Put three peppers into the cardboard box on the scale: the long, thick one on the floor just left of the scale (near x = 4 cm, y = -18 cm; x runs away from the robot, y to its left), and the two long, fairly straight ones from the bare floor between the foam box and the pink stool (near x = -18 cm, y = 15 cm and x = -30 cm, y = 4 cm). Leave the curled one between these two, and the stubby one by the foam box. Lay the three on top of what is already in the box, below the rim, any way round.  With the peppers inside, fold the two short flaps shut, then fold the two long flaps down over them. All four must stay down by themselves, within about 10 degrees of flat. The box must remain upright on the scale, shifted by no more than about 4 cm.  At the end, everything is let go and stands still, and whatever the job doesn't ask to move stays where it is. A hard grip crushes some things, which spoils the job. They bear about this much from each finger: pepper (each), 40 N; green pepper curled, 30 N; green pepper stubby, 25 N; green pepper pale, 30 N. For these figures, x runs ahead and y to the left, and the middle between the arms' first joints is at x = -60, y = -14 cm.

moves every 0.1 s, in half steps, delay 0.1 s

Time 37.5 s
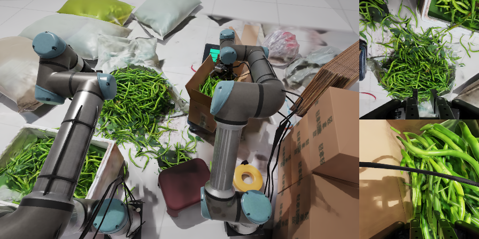C555 R570725468515598486428520567025 L405658410498589545400500495025

R498494498
R498496500
hold
hold
hold
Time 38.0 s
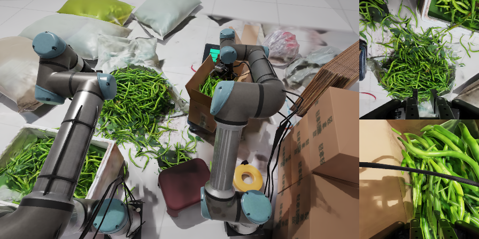C555 R569724468515598486428520567025 L405658410498589545400500495025

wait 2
R462484494502496500500
R367442473512484507500
R247388434521468515500
R265396435519470513500
R315418446515476511500
R274400412519468515500
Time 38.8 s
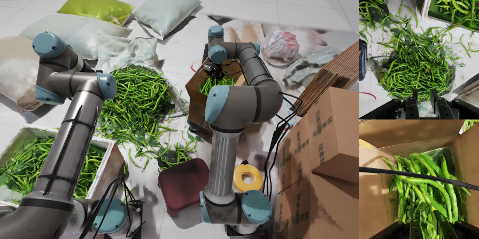C555 R548714463512599494422513561025 L405658410498589545400500495025

R330424427513476513500
R282404392517468517500
R335426413513474513500
R347432411511476513500
R397454436508484508500
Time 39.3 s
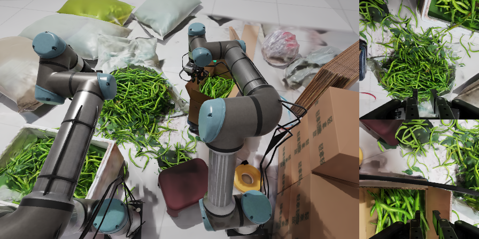C555 R519701451505600503413503550025 L405658410498589545400500495025

R434472458506490506500
R465486476504494502500
R483494487
R492498494
R496500496
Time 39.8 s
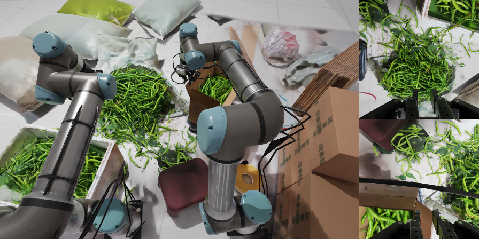C555 R508697445502600506411499545025 L405658410498589545400500495025

hold
hold
R488514501500496500500
R446552501500484500500
R384610494498464500500
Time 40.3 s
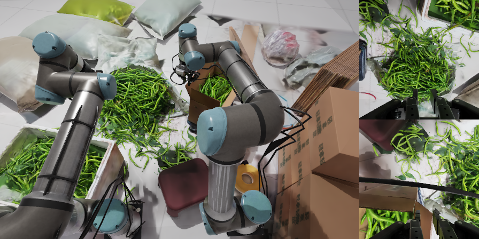C555 R507697444502600507410499544025 L405658410498589545400500495025

R311682474498442500500
R331662475498448500500
R281710442498432500500
R335662449500448500500
R287714408500430500500
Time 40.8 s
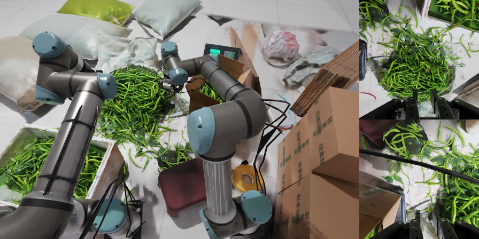C555 R484718441500600507402499521025 L405658410498589545400500495025

R336668423500446500500
R293722372500428500500
R344674393500444500500
R310722339500428498500
R359672370498444498500
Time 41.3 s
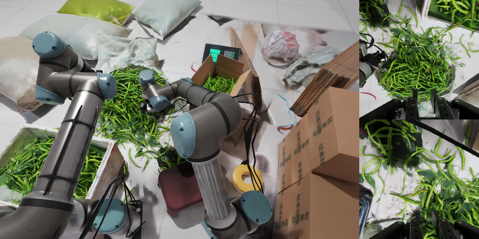C555 R456747427498600507401499488025 L405658410498589545400500495025

R338710319500430498500
R382660357498446498500
R374688315500436500500
R410642357500452500500
R409658329500446500500
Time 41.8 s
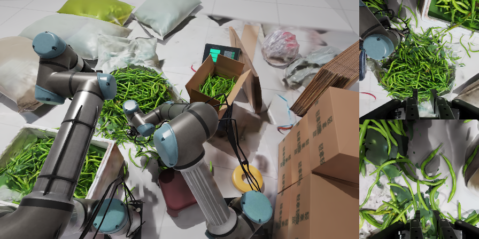C555 R434774404497600506410500457025 L405658410498589545400500495025

R421652327500446500500
R436632348500454500500
R458596388500466500500
R476560429498480500500
R488534461498488498500
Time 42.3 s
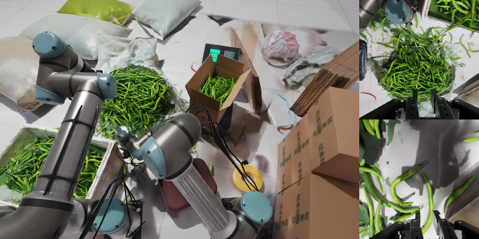C555 R423794382495600506423500437025 L405658410498589545400500495025

R495518482
R498512492
R500508496
R500506500
hold
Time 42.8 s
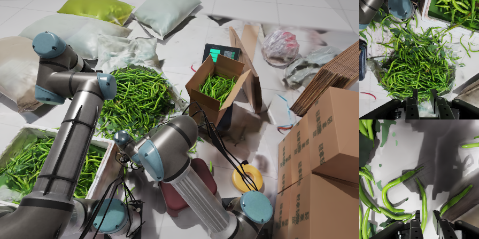C555 R422797378496600505425500434025 L405658410498589545400500495025

hold
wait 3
R500508502
R500516502
R498526504
R498532504
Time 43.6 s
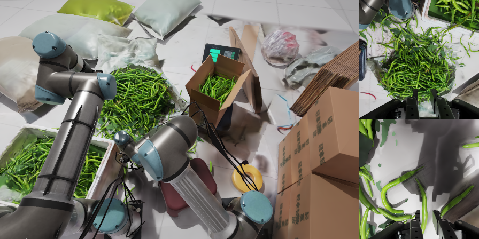C555 R422798378496600505425500433025 L405658410498589545400500495025

R498536504
R498538504
R498540504
R498540504
R498540502
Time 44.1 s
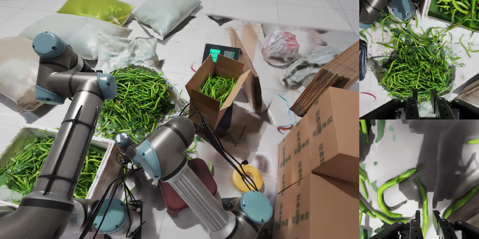C555 R422803378496600505425500433025 L405658410498589545400500495025

R498540502
R498534502
R498526502
R498518502
R498512502
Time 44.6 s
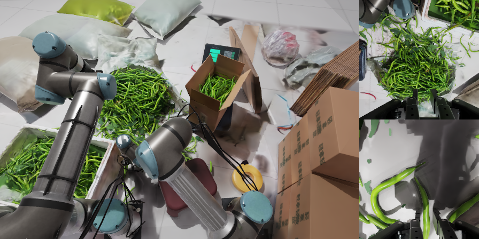C555 R421809379496600505425500433025 L405658410498589545400500495025

R498506502500500502476
R498504500500498502476
R500502500500500502476
hold
R502502498500500500489
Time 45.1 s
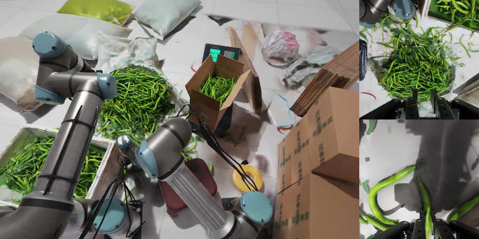C555 R421810379495600505425500433010 L405658410498589545400500495025

R502502498500500500493
R502490500500500500493
R502478500500500500493
R504466500
R502454500
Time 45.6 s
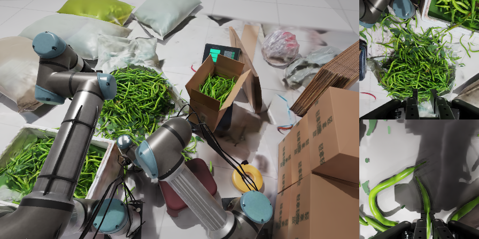C555 R422810379495600505425500433008 L405658410498589545400500495025

R502448502
R502448502
R504446502
R504446502
R502458502
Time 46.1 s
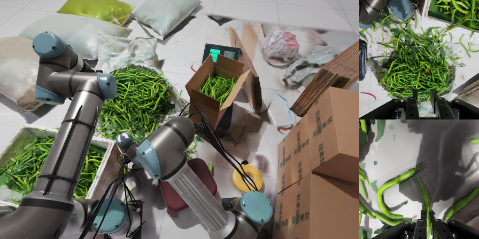C555 R422803379495600505425500433008 L405658410498589545400500495025

R502470502
R500482502
R500488502
R498492502
R498492502
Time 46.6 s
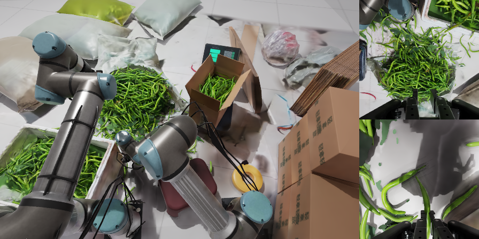C555 R423799379495600505425500433008 L405658410498589545400500495025

R498494502
R498496502
hold
hold
hold
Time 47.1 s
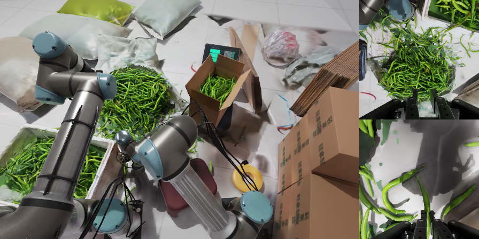C555 R422798379495600505425500433008 L405658410498589545400500495025

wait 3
R507484518502504500493
R522438575502514504493
R556368657505532512493
R552376649503530510493
R596310716507546516493
R581348669505536514493
R640280728509552519493
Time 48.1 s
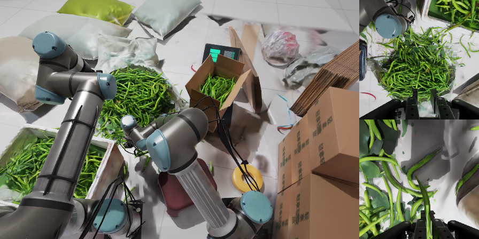C555 R429782398491599508417497444008 L405658410498589545400500495025

R617324677507540514493
R593366633505530512493
R651306670509544517493
R623346631507534512493
R707264680513554519493
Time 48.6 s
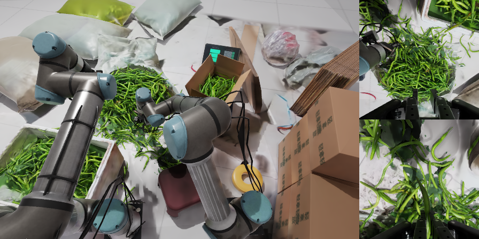C555 R446756425486598514408492462008 L405658410498589545400500495025

R669310639511542515493
R633356601509532511493
R690308615511542513493
R650350584509534511493
R719290600513548515493
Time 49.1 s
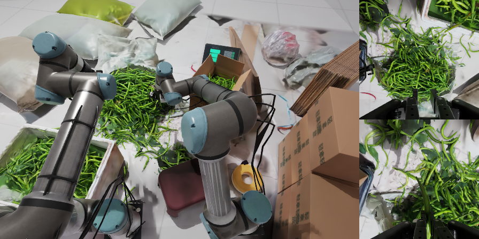C555 R470729445483596523403487482008 L405658410498589545400500495025

R674334572511538511493
R713304568513544513493
R660354545509532511493
R668348535511534511493
R641374524510528509493
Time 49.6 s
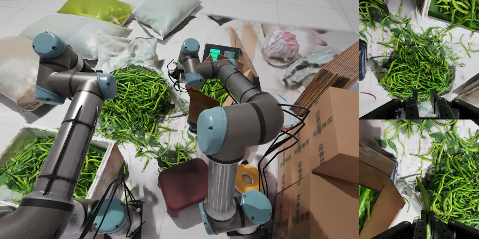C555 R499702457483593533402482501008 L405658410498589545400500495025

R603408514508520506493
R568440508504514504493
R536468504502508502493
R518484501
R508492500
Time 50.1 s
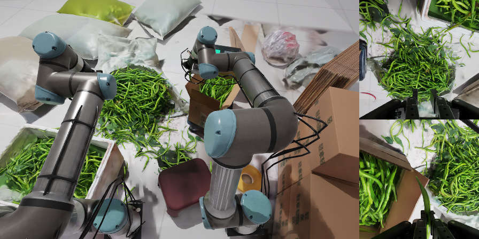C555 R513689460484591537403478511008 L405658410498589545400500495025

R504496500
hold
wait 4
R531554520490506501493
R607668556468522506493
R605666556468522506493
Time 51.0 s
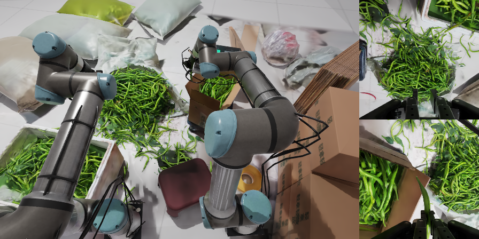C555 R515690460484592537403478513008 L405658410498589545400500495025

R668758569451536511493
R636706549462528508493
R638710540459530510493
R599650523472520506493
R565600512482514505493
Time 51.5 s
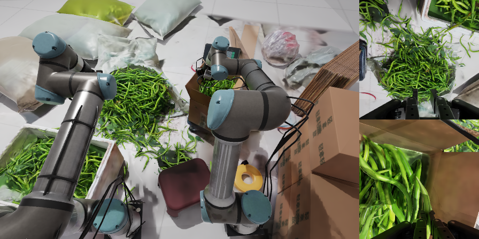C555 R535720469484597520407479531008 L405658410498589545400500495025

R538558506490508503493
R518532501494504502493
R508516500
R504510500
R502506500
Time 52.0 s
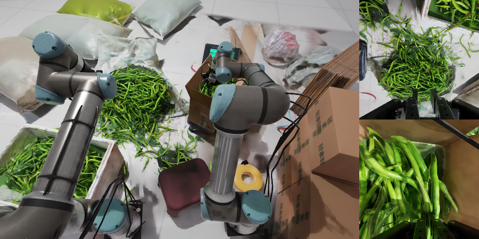C555 R542730470483598515409479537008 L405658410498589545400500495025

hold
hold
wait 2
R498508500
R498516500
R498516500
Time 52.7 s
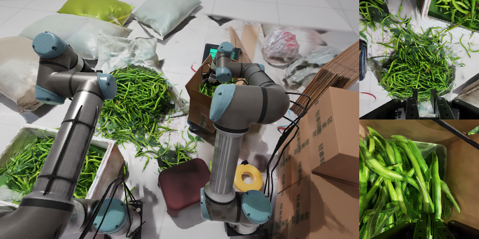C555 R542730470483598514409479537008 L405658410498589545400500495025

R498518498500500500517
R498516498500500500517
R498510498500500500517
R498504498500500500517
R498490498500500500509
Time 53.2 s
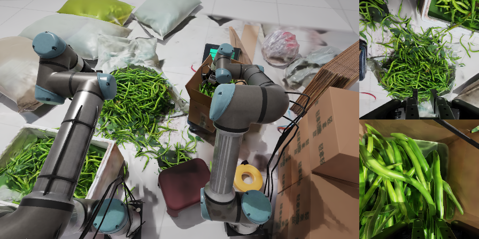C555 R542732470483598514409479537021 L405658410498589545400500495025

R498476498
R498466498
R500454500
R500450500
R500448500
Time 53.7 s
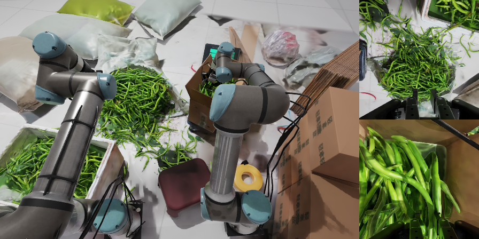C555 R542730470483598514409479537025 L405658410498589545400500495025

R500458500
R500470500
R498480500
R498488500
R498492500
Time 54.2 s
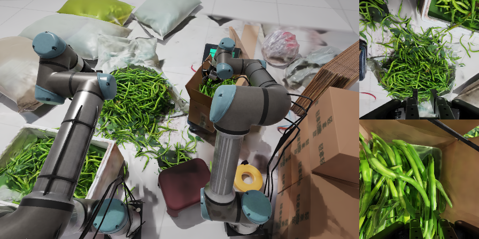C555 R542724470483598514409479537025 L405658410498589545400500495025

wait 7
R502504500
R502504500
hold
R506500508
R520488531500502496500
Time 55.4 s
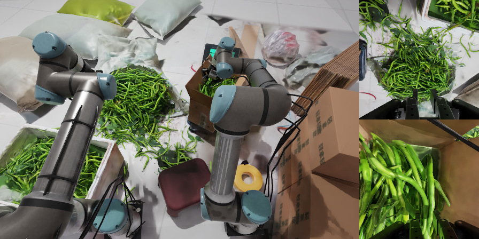C555 R542724470483598514409479537025 L405658410498589545400500495025

R543472562502506492500
R571450598505508486500
R595432629505512480500
R618416649507514476500
R634406658507518474500
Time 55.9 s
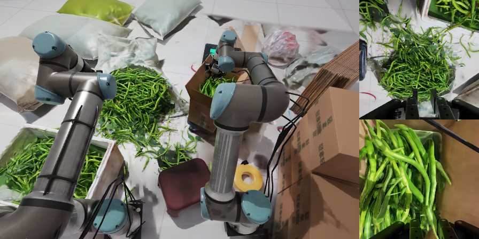C555 R549719481489598516410483539025 L405658410498589545400500495025

R644400656508518472500
R646400644508520472500
R641404624508520472500
R629412601507518474500
R608426576507516478500
